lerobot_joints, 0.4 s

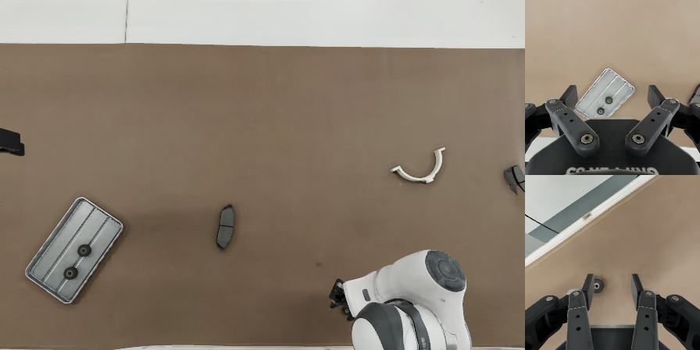R joints -5 -18 31 -157 38 119 -144, 242 -191 47, -39 26 -88, 60 80 -2, 46. L joints 3 -1 -2 -98 -1 98 -1, 561 456 321, 1 0 -100, 11 -99 0, 88. Camera 445 10 887, 14 -1 -99, 0 -100 1
{"right_j1.pos": -5.2, "right_j2.pos": -18.0, "right_j3.pos": 31.1, "right_j4.pos": -156.7, "right_j5.pos": 38.4, "right_j6.pos": 119.4, "right_j7.pos": -144.2, "right_grip.pos": 52, "left_j1.pos": 2.9, "left_j2.pos": -0.6, "left_j3.pos": -1.7, "left_j4.pos": -97.6, "left_j5.pos": -0.6, "left_j6.pos": 98.3, "left_j7.pos": -1.5, "left_grip.pos": 100}

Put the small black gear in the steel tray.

{"right_j1.pos": -5.3, "right_j2.pos": -20.3, "right_j3.pos": 30.6, "right_j4.pos": -160.6, "right_j5.pos": 38.8, "right_j6.pos": 121.2, "right_j7.pos": -147.3, "right_grip.pos": 53, "left_j1.pos": 2.9, "left_j2.pos": -0.6, "left_j3.pos": -1.7, "left_j4.pos": -97.6, "left_j5.pos": -0.6, "left_j6.pos": 98.3, "left_j7.pos": -1.5, "left_grip.pos": 100}
